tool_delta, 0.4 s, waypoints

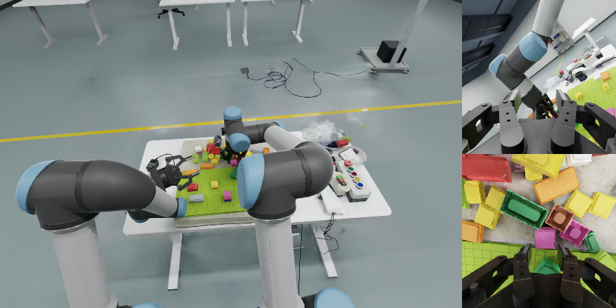R -9 850 769, 0 100 0, 99 0 17, 38. L -164 669 582, 87 0 50, 37 67 -64, 50. Camera 946, -2 72 69, 100 3 0

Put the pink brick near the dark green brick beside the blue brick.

R498500516500500500499 L500500500500500500501
